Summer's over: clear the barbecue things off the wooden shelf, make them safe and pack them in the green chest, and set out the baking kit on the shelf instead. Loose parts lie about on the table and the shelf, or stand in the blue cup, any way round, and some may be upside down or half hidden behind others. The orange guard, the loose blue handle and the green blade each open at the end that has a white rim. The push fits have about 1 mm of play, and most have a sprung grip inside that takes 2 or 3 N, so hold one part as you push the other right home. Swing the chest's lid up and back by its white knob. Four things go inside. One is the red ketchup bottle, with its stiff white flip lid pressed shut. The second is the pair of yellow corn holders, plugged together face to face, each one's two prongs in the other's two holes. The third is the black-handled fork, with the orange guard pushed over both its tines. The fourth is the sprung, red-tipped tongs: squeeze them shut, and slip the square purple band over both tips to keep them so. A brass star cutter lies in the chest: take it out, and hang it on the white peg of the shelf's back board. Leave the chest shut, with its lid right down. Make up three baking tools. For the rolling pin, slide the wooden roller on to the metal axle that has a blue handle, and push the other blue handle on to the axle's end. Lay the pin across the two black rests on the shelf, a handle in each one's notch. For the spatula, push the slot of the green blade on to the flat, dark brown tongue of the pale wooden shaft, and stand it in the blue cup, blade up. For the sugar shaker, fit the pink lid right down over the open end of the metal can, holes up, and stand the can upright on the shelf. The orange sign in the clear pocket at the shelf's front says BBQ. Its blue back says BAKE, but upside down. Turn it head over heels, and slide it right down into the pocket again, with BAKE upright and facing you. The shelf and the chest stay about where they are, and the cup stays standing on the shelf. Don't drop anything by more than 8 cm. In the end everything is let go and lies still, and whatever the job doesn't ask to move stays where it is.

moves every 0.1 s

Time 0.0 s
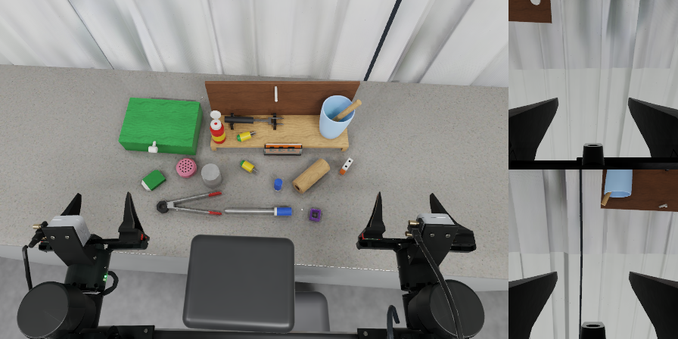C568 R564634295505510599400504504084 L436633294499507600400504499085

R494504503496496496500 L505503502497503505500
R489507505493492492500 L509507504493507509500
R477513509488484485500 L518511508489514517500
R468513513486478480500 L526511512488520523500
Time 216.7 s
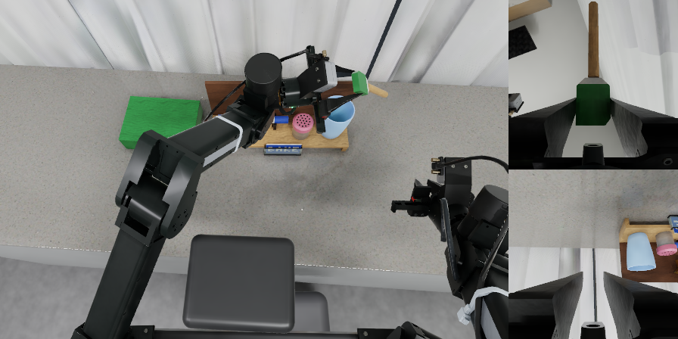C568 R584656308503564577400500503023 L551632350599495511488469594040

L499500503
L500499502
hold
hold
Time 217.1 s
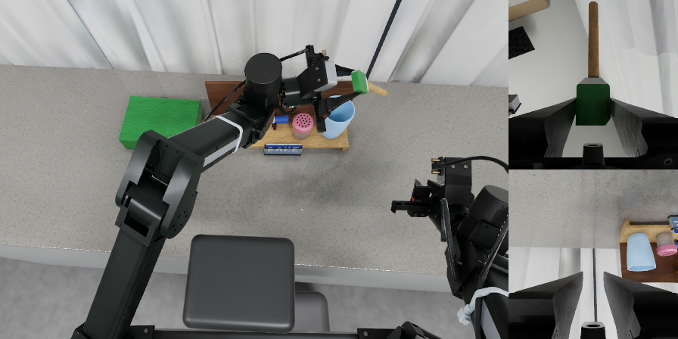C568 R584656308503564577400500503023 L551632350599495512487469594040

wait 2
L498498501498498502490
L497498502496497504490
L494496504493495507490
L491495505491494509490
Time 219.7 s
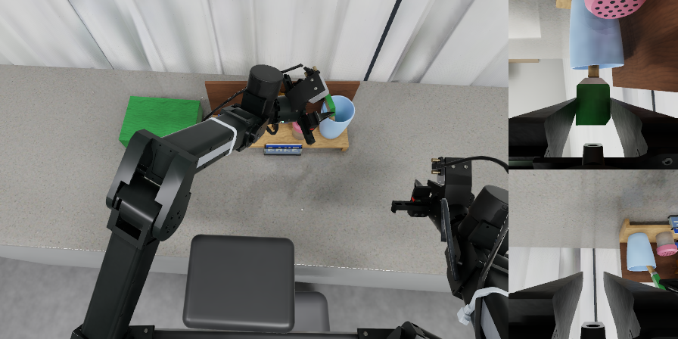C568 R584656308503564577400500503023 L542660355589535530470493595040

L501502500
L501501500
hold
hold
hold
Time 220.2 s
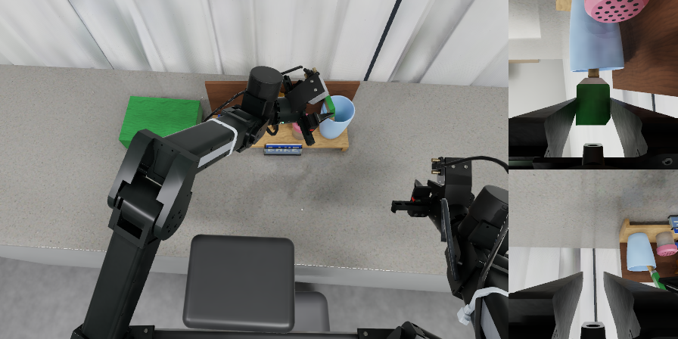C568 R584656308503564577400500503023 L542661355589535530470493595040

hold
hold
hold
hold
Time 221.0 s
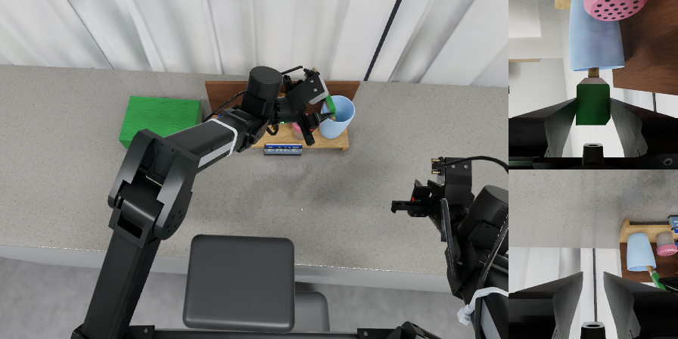C568 R584656308503564577400500503023 L543660355589534530471493595040

L500500499500500500526
L500500500500500500526
L499500500500500500518
hold
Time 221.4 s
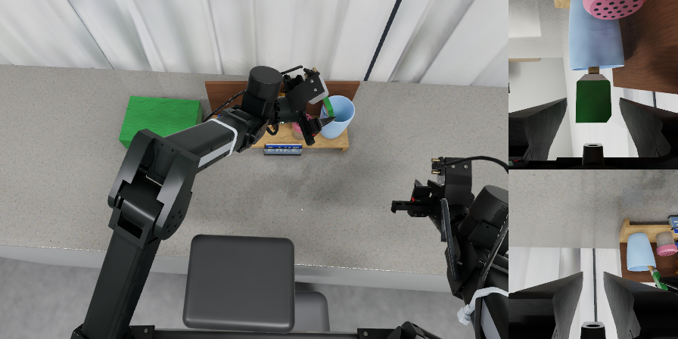C568 R584656308503564577400500503023 L543660355589534530471492595064

hold
hold
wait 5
L496498498
L491496497
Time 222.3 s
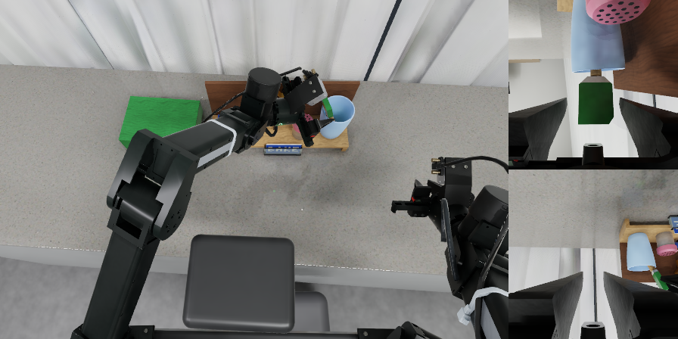C568 R584656308503564577400500503023 L541661354589535530471493595064

L480491495
L472486493501499499500
L461485490499493500500
L455487487497489502500
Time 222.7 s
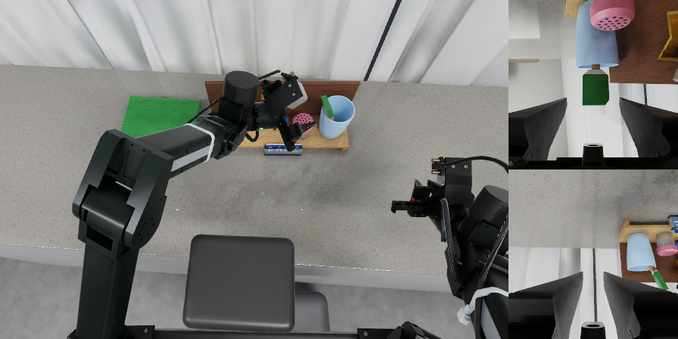C568 R584656308503564577400500503023 L529657349587536533467495594064

L447490485495481503500
L440492483493476504500
L437493483492473504500
L436492484492472504500
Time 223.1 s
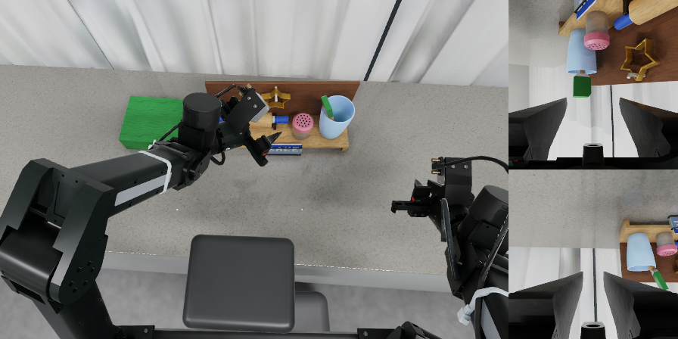C568 R584656308503564577400500503023 L506655340572546552441500581064

L435493483492471504500
L434494482492471504500
L434496480492472504500
L433496480493472503500
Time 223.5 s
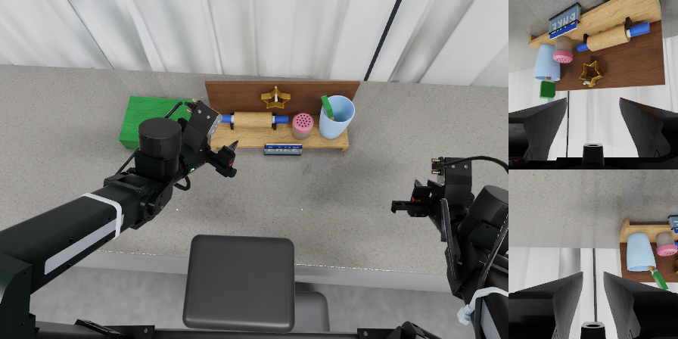C568 R584656308503564577400500503023 L481652332548555569417503555064

L433496479493472503500
L432496479493471503500
L433496478494471504500
L434497477494472504500
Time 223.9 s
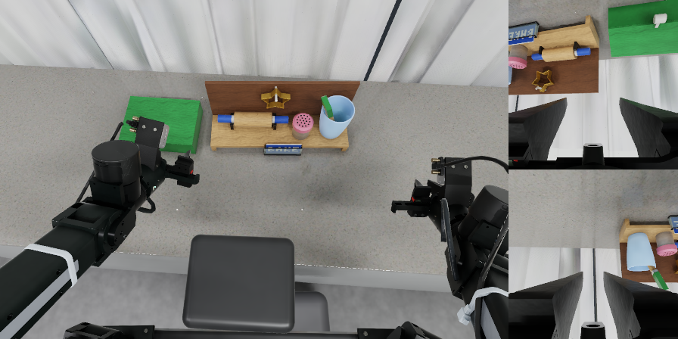C568 R584656308503564577400500503023 L456650323519562576403502523064

L449498482496478503500
L463499486497483502500
L482499493499491501500
L492498498500495500500
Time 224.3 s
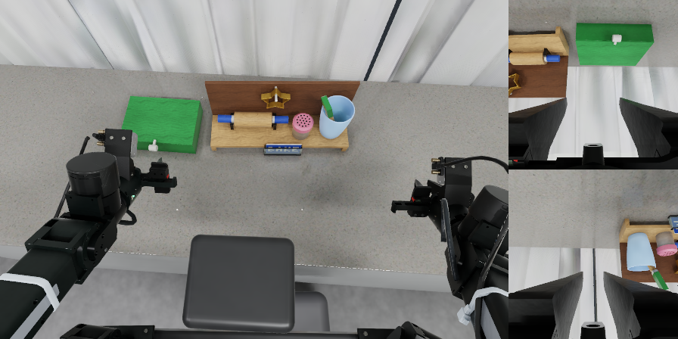C568 R584656308503564577400500503023 L445650318505565576400501506064

L497498500
L497498500
L498497501
L498497501
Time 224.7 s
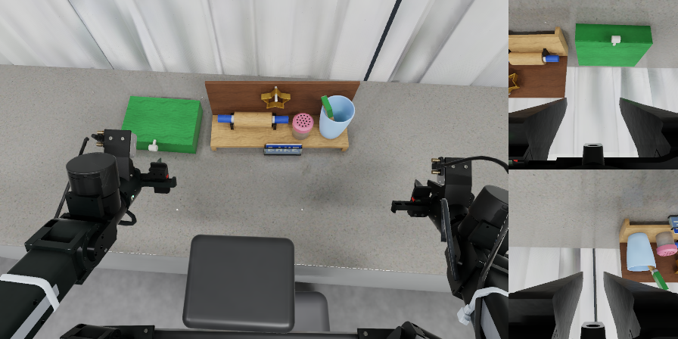C568 R584656308503564577400500503023 L445650317504565576400501505064

L498498501
L499498501
hold
hold
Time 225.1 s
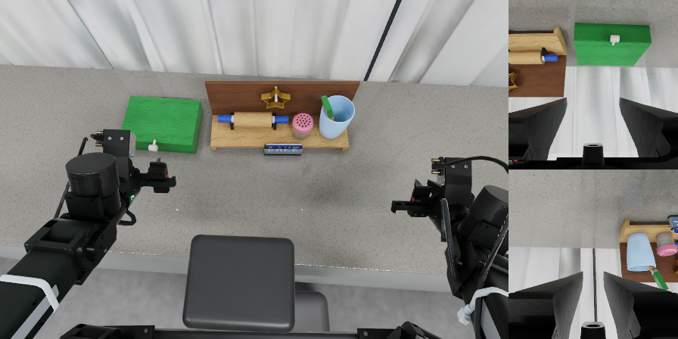C568 R584656308503564577400500503023 L445650317504565576400501504064

hold
hold
hold
hold
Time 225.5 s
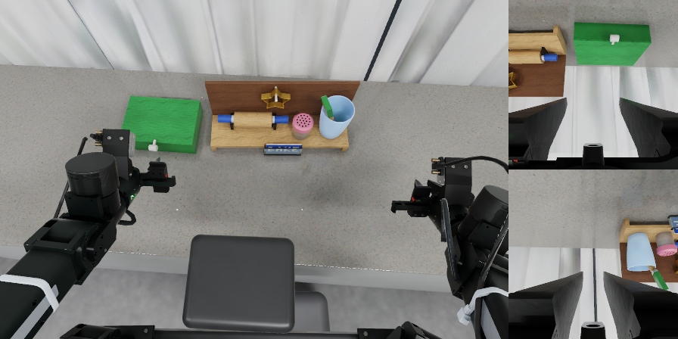C568 R584656308503564577400500503023 L444650318504565576400501504064

hold
hold
hold
hold
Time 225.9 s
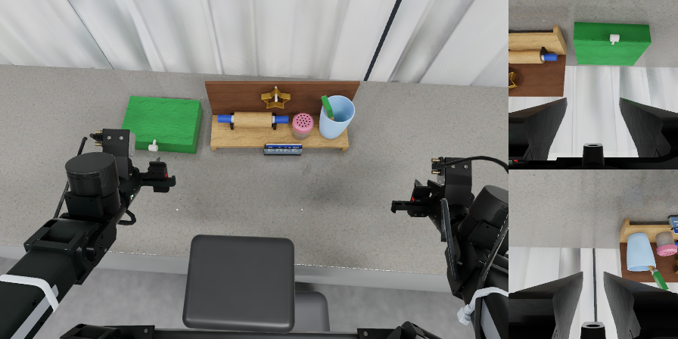C568 R584656308503564577400500503023 L444650318504565576400501504064

done
